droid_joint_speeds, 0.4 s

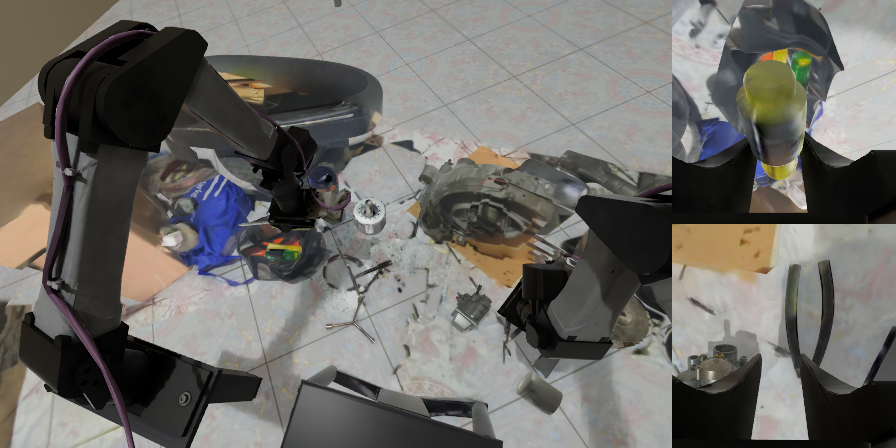R joints 14 175 60 55 15 32, 329 -258 71, 53 -13 -84, -36 -93 -8, 33. L joints -9 145 75 -22 1 72, 359 286 214, -4 -1 -100, -99 -16 4, 34. Camera 83 -15 821, 43 27 -86, 29 -94 -15

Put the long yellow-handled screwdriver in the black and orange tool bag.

[0.00, 0.00, -0.01, 0.03, 0.00, -0.01, 0.62, 0.16, -0.12, -0.40, 0.61, -0.14, 0.71, 1.00]
